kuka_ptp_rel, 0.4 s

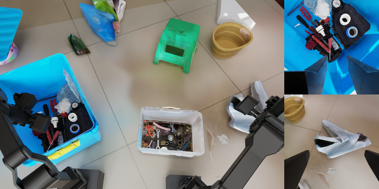R joints -42 71 75 -45 1 1, 261 -469 439, 55 -52 -66, -69 -73 0, 86. L joints 44 84 84 -82 10 58, 214 400 354, 21 -3 -98, -23 -97 -2, 30. Camera -29 -34 1071, 48 2 -88, 6 -100 1

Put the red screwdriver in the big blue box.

END
